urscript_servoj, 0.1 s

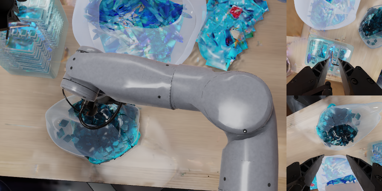R joints 10 -88 -20 -84 7 10 73, 388 83 198, 14 -5 -99, 34 94 0, 60. L joints -16 -51 29 -49 -29 15 -75, 567 342 281, 16 -6 -99, -97 -20 -14, 23. Camera 112 -34 1098, 30 2 -95, 7 -100 0
servoj([0.1752, -1.5343, -0.3521, -1.4646, 0.1255, 0.1714, 1.2718]) # right
rq_move(69) # right
servoj([-0.2873, -0.8816, 0.5147, -0.8512, -0.5037, 0.2637, -1.3092]) # left
rq_move(183) # left

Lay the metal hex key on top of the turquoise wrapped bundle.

halt
